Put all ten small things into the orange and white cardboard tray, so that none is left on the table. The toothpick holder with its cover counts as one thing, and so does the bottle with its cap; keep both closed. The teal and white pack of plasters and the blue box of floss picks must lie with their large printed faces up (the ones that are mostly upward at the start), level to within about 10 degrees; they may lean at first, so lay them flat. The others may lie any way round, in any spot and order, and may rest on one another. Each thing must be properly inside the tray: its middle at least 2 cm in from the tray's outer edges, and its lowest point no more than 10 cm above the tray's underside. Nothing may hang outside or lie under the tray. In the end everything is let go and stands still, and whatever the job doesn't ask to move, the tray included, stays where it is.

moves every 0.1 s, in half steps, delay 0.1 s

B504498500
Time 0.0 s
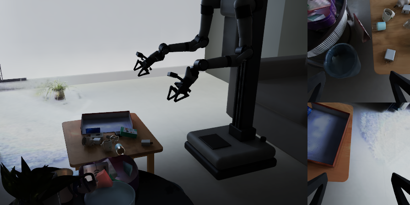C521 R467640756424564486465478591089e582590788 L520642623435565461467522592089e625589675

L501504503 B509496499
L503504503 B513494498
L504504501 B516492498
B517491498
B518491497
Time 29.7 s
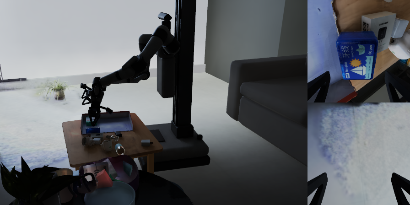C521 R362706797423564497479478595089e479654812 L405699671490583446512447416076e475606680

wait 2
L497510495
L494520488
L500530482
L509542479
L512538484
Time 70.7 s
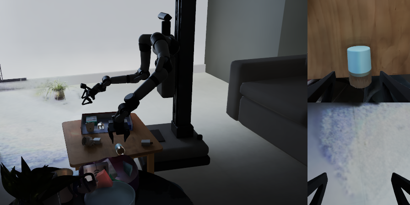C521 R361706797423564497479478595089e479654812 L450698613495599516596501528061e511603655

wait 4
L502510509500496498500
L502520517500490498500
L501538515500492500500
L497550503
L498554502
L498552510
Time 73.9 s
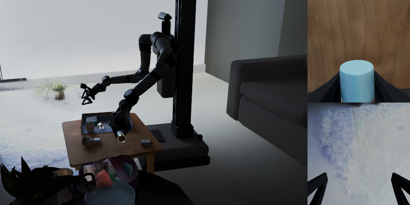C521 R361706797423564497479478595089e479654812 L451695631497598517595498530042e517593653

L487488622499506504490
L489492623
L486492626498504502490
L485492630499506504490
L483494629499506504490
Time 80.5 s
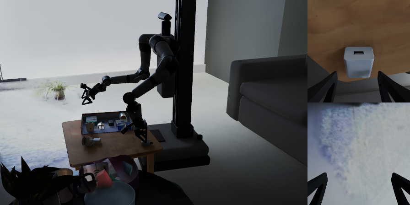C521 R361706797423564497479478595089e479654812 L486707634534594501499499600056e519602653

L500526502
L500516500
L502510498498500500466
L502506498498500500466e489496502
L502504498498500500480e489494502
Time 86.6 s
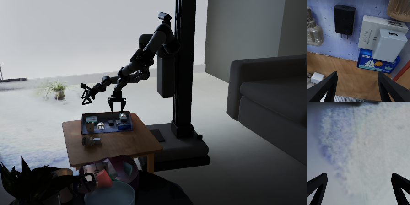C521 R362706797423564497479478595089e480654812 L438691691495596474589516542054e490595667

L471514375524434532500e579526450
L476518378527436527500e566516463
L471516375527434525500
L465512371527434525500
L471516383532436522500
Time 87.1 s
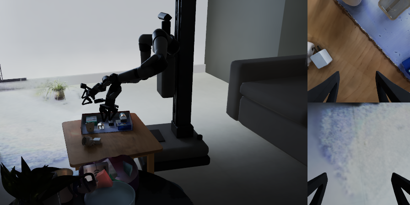C521 R362706797423564497479478595089e479654812 L426691664478597490550520584050e504600657

L472514387533440520500
L477512411526454514500
L483512439523466509500
L487534483516482503500
L494552499508494502500
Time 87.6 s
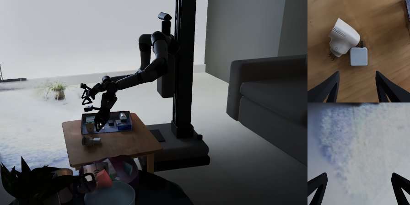C521 R361706797423564497479478595089e479654812 L419692640466594500508503600050e506605657

L500550510
L505540507
L502520500
L500506500
hold
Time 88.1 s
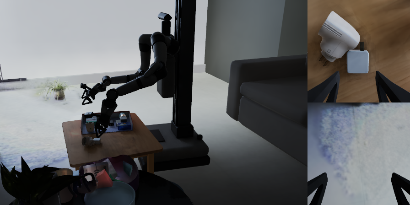C521 R361706797423564497479478595089e479654812 L419701641466594502507500600050e504611659

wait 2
L496506499
L494514499
L494530501
L495540503
L501542506
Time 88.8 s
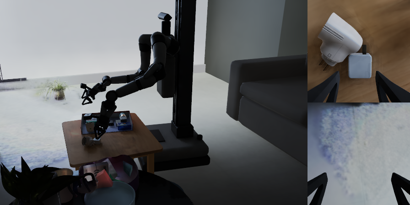C521 R361706797423564497479478595089e479654812 L417705640465594502507501600050e502613660

L503538507
L501526504
L500516502
L500508500500500500470
L502504500500500498470
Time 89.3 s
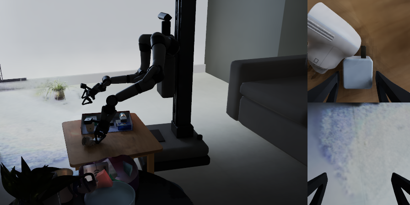C521 R361706797423564497479478595089e479654812 L418711640466594502507500600044e501616662

L500502500500500500483
L502504500500500500485
L502494500500500500486
L502486500500500500485
L500466498
L501448494
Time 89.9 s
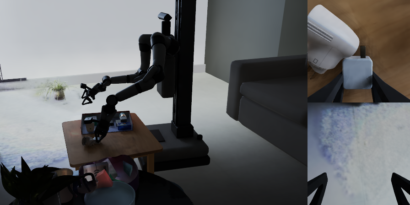C521 R361706797423564497479478595089e479654812 L418709641465594503507499600035e501615661

L502448492
L498452491
L503476497
L504492499
L504500499
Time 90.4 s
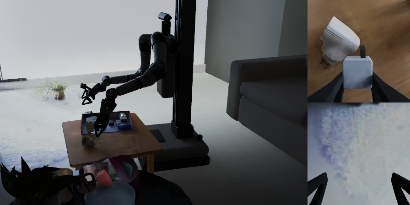C521 R361706797423564497479478595089e479654812 L418700641465594503507500600035e504610659

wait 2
L506500510499510496490
L506500520497520495490
L506496544497544495490
L508494563495562493490
L510492572495572493490
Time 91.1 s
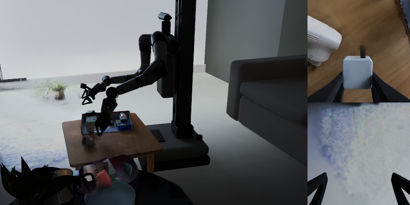C521 R361706797423564497479478595089e479654812 L421701650473596510535500594036e504607658

L508490574499576496490
L510490574502576498490
L510492574502576500490
L512494574503576503490
L512494574507574504490
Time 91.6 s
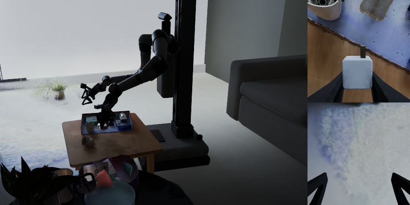C521 R361706797423564497479478595089e479654812 L424701670487596525587499549036e504603658

L512514558507558504490
L509536543505544503490
L506548526504524501490
L509554516502510498490
L503538507
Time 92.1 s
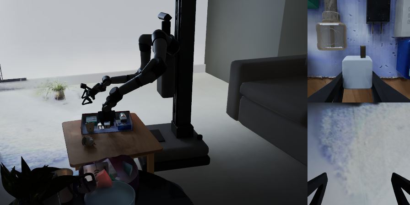C521 R361706797423564497479478595089e479654812 L426707679494595532598500518036e503606659

L497522503
L494510501502500502519
L494504499500500502519
L498502500500500500515
hold
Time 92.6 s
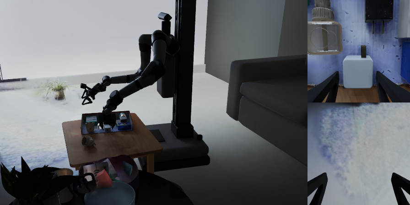C521 R361706797423564497479478595089e479654812 L426710680494594533598500517053e502609660

hold
hold
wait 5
L498484498
L497466495498498502500
L489430467491486504500
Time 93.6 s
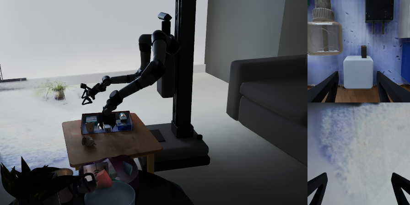C521 R361706797423564497479478595089e479654812 L426709680494594533598500518053e502607660

L477398439482474508500
L462396397472458514526
L452408376469448520526
L452444375470446524514
L456474384473448527500
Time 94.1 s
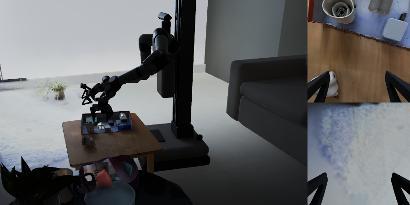C521 R361706797423564497479478595089e479654812 L415686655473596504584521550078e505596657

L467502409481460520500
L478524432488470516500
L480550463496484509500
L482570478500494502500
L487562493
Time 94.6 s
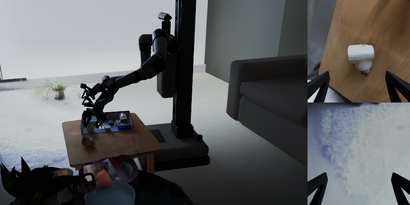C521 R361706797423564497479478595089e479654812 L408691636462591485566538565078e502601658

L491544504
L492520506
L498508502
hold
hold
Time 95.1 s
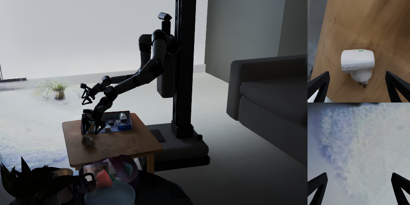C521 R361706797423564497479478595089e479654812 L407697637462592486567537565078e499607661

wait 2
L495508503502498500500
L491516504504496499500
L488534499
L489550495
L495552497
L494546501
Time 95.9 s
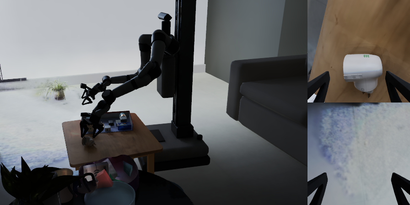C521 R361706797423564497479478595089e479654812 L404704634463592487565536566078e495612664

L491530502
L495520503
L499510506500502500463
L502506502500500500463
L500502500500500500477
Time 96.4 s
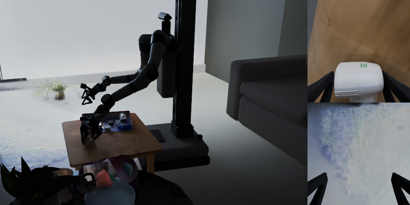C521 R361706797423564497479478595089e479654812 L403708635462592487566536566058e492615667

L502504500500500500484
L502504500500500500484
L502504500500500500484
L502496500
L502488500
L500464500
L501446496
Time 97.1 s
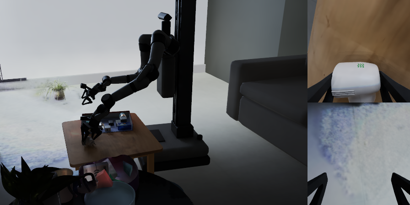C521 R361706797423564497479478595089e479654812 L404707636463592488566535566058e493614665

L496440491
L494446488
L501472494
L502492500
hold
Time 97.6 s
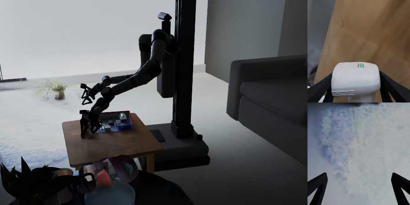C521 R361706797423564497479478595089e479654812 L403697635462592487566536566058e496608662

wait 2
L504482519500504498490
L506464538500510498490
L507460579500520500490
L511466605498526500490
L514484628500532500490
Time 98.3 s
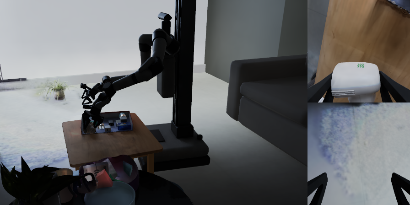C521 R361706797423564497479478595089e479654812 L406692651463593493575534557057e499603660

L513492632500534500490
L514494628498532502490
L510490629497534503490
L509490635499534504490
L507490641501534504490
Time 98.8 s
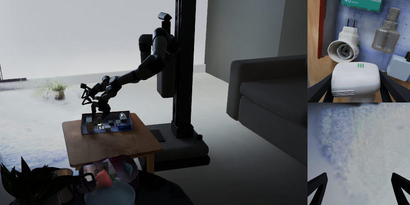C521 R361706797423564497479478595089e479654812 L411692682465593503588532535057e500601660

L506500645501536506490
L505508643501536506490e474538525
L503536622501528506490e473556529
L506562602501522504490
L512572558502512500490
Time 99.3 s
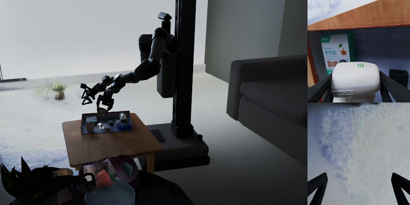C521 R362706797423564497479478595089e479654812 L413696715463592513593536509057e494608665

L502558527
L492534506
L489518504
L491506504499502504519
L492500500499502504519
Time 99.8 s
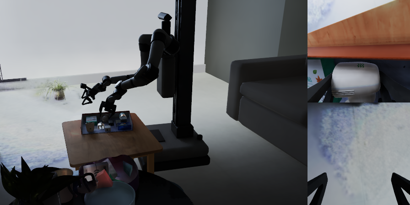C521 R362706797423564497479478595089e479654812 L415707720465592515594535506059e492616669

L494500501499502504515
L494500499
L494500499
L494500499
L496502499
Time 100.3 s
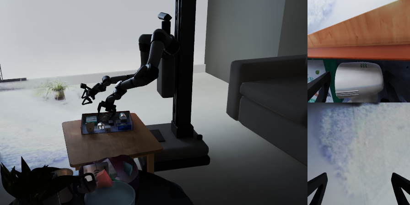C521 R362706797423564497479478595089e479654812 L414707720464592515593536505075e492616669

hold
hold
hold
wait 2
L506484501
L512466501
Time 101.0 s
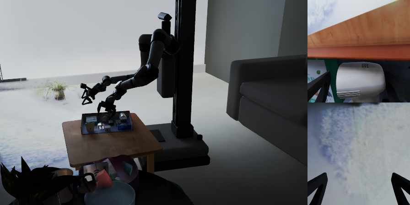C521 R362706797423564497479478595089e479654812 L414707720463592515593536505075e493613668

L532432495
L541406481
L548410443
L551428411
L554462379499496496500
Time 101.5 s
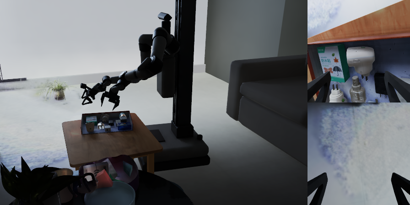C521 R362706797423564497479478595089e479654812 L423687714462591516592538504075e501600661

L551484366
L543494362498496498515
L541498364498496498515
L540502359496496499509
L540502359
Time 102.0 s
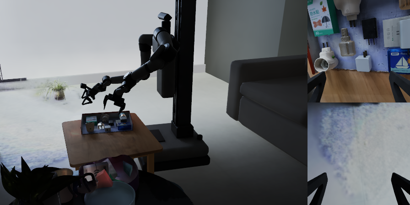C521 R362706797423564497479478595089e479654812 L432684686463591516593537503089e516585655

L543504364
L543504364
L540504378
L535504389
L525502426
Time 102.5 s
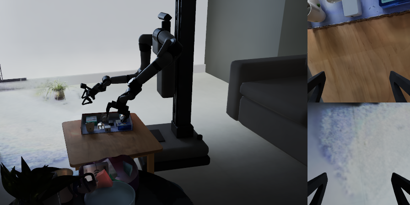C521 R362706797423564497479478595089e479654812 L442684651463592515593537503089e523579654

L517502453
L510502484
L504502493
hold
hold
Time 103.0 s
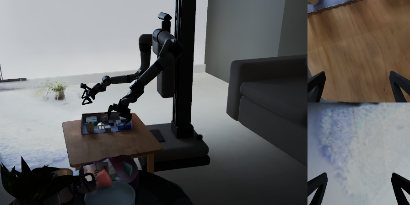C521 R362706797423564497479478595089e479654812 L444684645463592515593536504089e524579654

hold
hold
hold
hold
hold
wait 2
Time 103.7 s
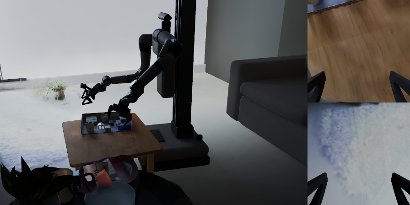C521 R362706797423564497479478595089e479654812 L444684645463592515593536504089e524579654

hold
hold
hold
hold
hold
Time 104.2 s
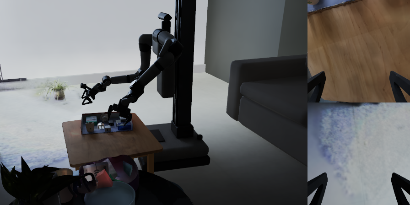C521 R362706797423564497479478595089e479654812 L444684645463592515593536504089e524579654

done
